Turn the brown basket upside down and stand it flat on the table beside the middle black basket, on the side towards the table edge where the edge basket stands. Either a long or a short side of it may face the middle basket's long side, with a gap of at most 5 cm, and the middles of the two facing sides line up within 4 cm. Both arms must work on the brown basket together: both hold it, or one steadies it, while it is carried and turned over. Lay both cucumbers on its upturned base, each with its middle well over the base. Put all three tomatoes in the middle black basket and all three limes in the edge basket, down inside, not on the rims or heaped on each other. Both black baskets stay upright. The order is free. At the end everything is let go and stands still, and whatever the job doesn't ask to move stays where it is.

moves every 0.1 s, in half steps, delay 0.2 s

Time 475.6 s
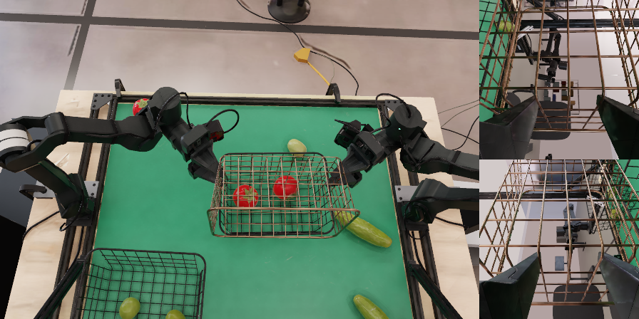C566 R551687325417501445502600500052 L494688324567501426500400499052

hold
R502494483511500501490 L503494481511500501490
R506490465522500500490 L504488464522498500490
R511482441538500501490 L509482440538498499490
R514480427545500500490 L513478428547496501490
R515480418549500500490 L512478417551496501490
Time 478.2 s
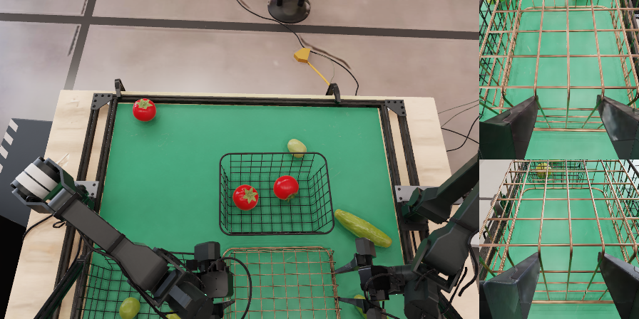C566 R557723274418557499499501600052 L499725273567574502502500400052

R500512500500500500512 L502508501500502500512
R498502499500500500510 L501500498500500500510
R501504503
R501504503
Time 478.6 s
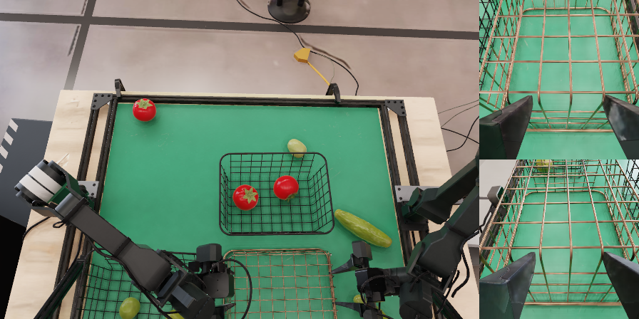C566 R557727274417556498499502600063 L500729273567574501501501400063

R502504501
hold
hold
hold
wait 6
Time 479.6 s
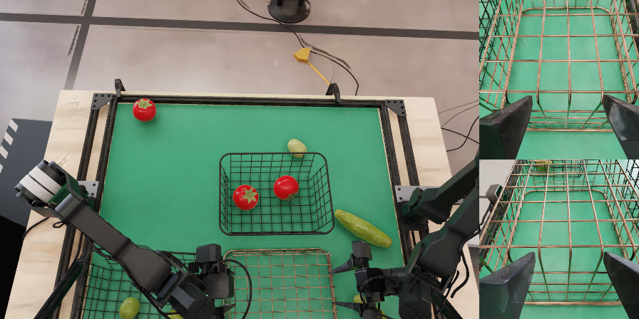C566 R557728274418557498499501600063 L500729273567574502501501400063

hold
R525482503 L486472502
R549460504499502497500 L472444502
R566472537495514478500 L454450549498494504505
R570496570493528459500 L439478593498488508505
R562510582492536449505 L434502621498484513508
R555516578492534449505 L435510624497482514505
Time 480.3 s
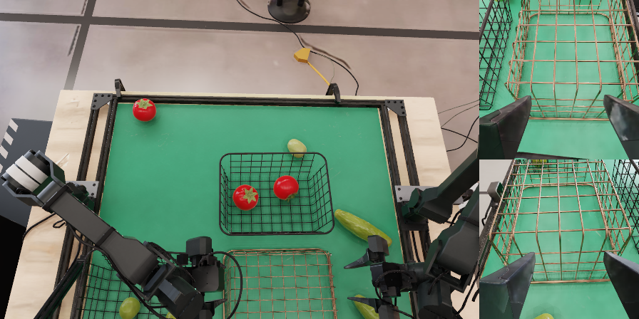C566 R567723279423564503505502600063 L493721279566575503504500400066

R549518573493534450500 L437510625496482513508
R549518573493534450500 L435510624495480515505
R550518576492534452500 L435510624497478516505
R552524579492534452500 L435512624497478516500
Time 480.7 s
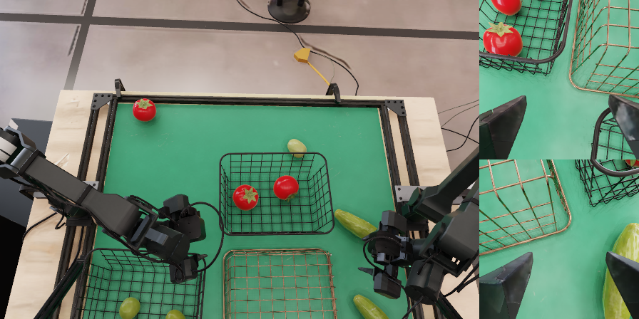C566 R578726295453587516531500595067 L480722304558581509517499402075

R542532569496526462500 L435510624497478516500
R532534553496518471500 L435510624496478518500
R515520528498508486500 L435508624496476518500
R505506509 L435508624496476518500
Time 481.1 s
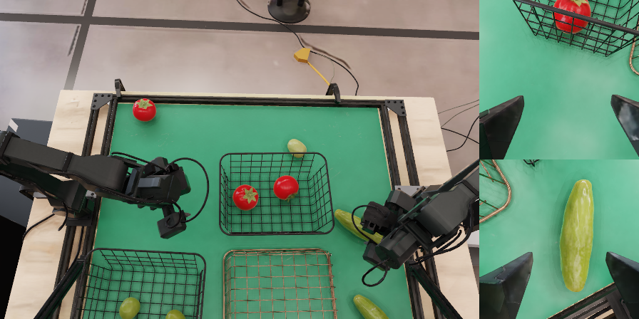C566 R587731309485597519550491586067 L467724329546587515533499406079

L435508624496476518500
L435508624497478516500
L435508624497478516500
L435508624497478516500
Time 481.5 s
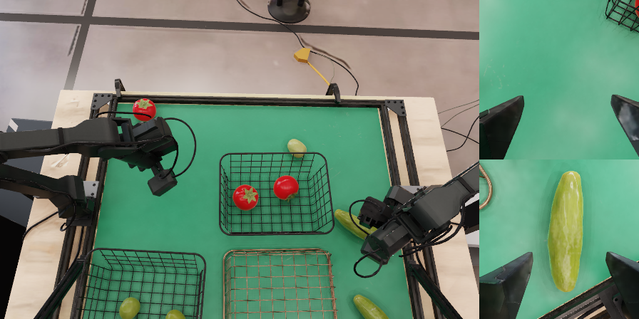C566 R589732311489598518551490585067 L453725354532593519549501413079

L437506625495478515500
L437506623496480513500
L439510624498482513500
L437514623498484513500
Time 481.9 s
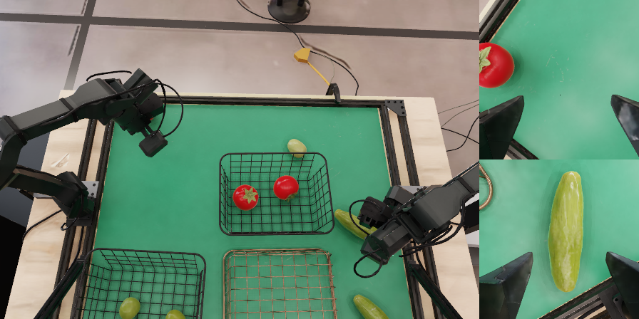C566 R589732311489598518551490585067 L440727379519596520562504422079

L452518599498490508500
L467520573499494506500
L485516535
L495506511
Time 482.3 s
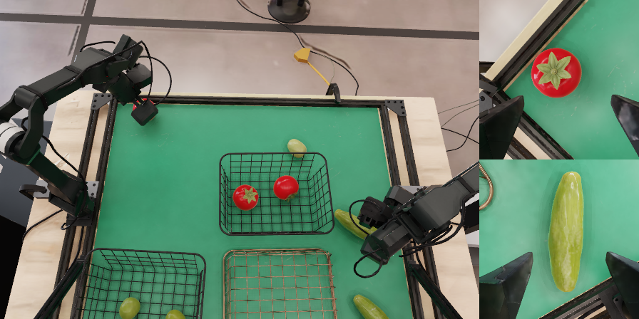C566 R588732311489598518551490585067 L429730401510598519569507427079

hold
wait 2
R488522510501504503500 L504524502
R476544522501508503500 L508548506
R480564523 L508568511
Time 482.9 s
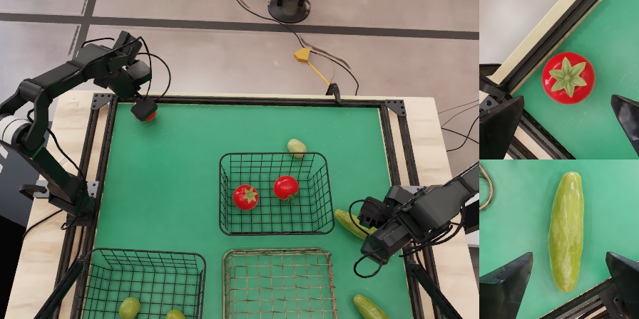C566 R588734312489598518552491585067 L429733404509598519569507428079

R485572517 L508568515
R492562512 L505556512
R496546509 L505542509
R497526505500500500460 L502524505501500498467
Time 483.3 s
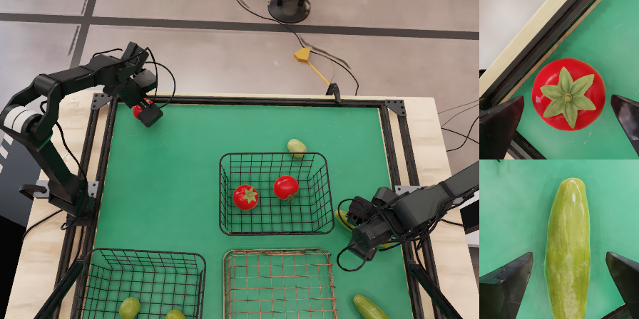C566 R584745315488598519554491583067 L430745405509598519569507428079

R501512503500500500460 L501510503501500498467
R500504500500500500470 L500504500500500500476
R502502501501500498481 L498502499499498502477
R503502499501500498482 L500500500500500500478
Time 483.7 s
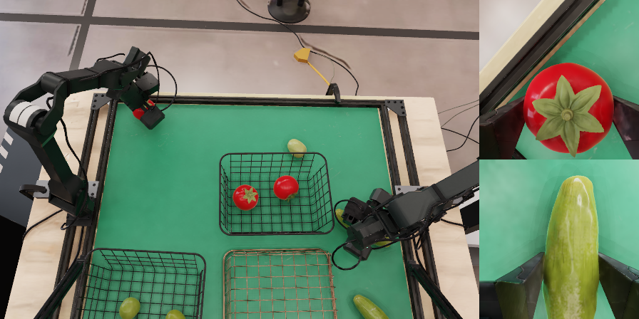C566 R584749316488598518554491583044 L430749407510598519569507428069

R502502501500500500483 L500500500500500500478
hold
hold
hold
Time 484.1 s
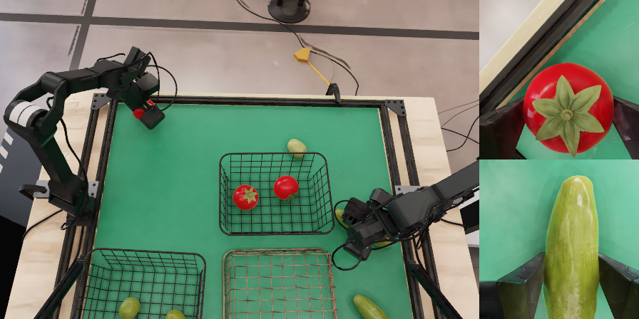C566 R584749316488598519554491584043 L430749407510598519569507428069

hold
R504474502 L501464498
R504448502 L502428496
R504406502 L516386486499496497490
R506380501 L528370476497490496490
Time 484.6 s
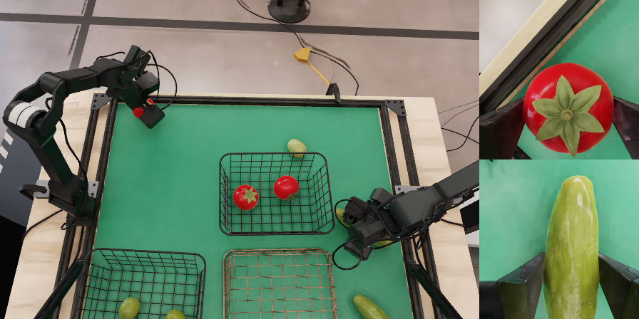C566 R584744316488598519554490583043 L430743406509598518569507428069

R496366494 L552376454495486496490
R488368488 L569392436494482495490
R449406455500490500490 L587420422492480494490
R416444425500482500490 L597438416492480494490
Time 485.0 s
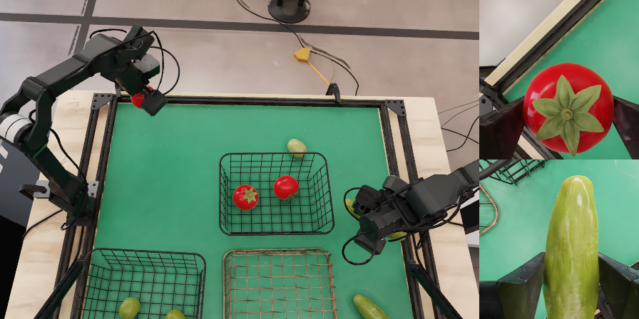C566 R582719315488598518554491584043 L440719398510598516575503434069

R397474410500472500490 L602460410490478493490
R396482409500466500490 L608472408490476493490
R396486409500462500490 L608484408490476493490
R396484409502462501490 L608490406488476492490
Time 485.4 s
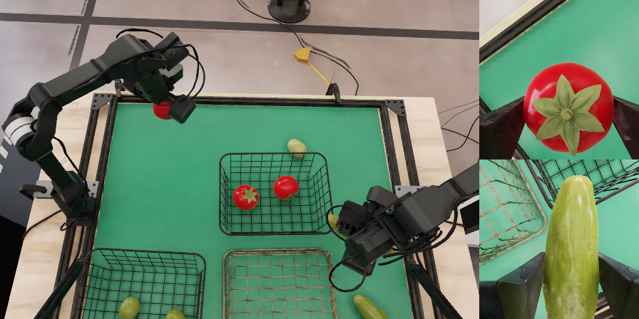C566 R566712301486598517542491590043 L458711383511599513583498444069

R396486411502462501490 L608494408488474492490
R398486412502464501490 L610496407488474492490
R409488422502468501490 L610496407490474493490
R417488428502474501490 L608494406490476493490
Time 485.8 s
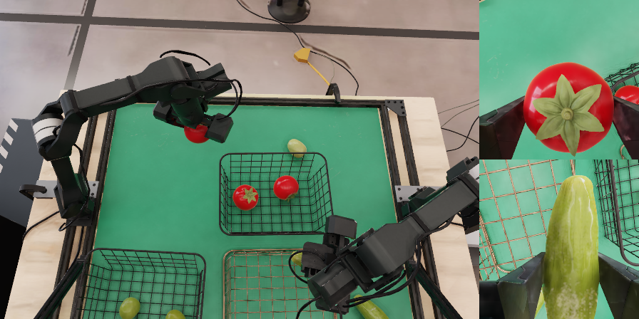C566 R545709282482597513517490598043 L480710364513599508591491460069

R432500440499482502490 L608500408488476492490
R440510446498488504490 L608508406488476492490
R459526465500494500490 L608524412490476488490
R476536477 L606534412491478482490
